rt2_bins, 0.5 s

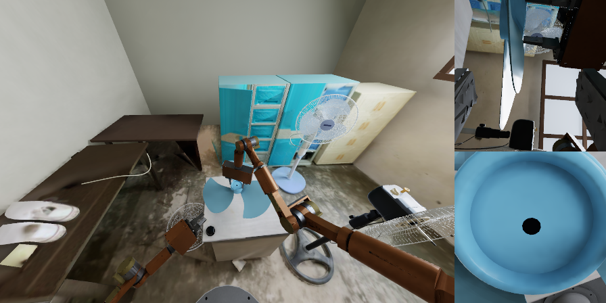R 641 -56 842, 1 0 -100, -37 -93 0, 66. L 462 117 828, 72 -70 4, 5 11 99, 40. Base. Camera 207 -1 1459, 76 0 -65, 0 -100 0

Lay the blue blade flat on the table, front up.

0 128 128 128 128 128 128 178 137 119 129 128 127 128 134 128 128 128
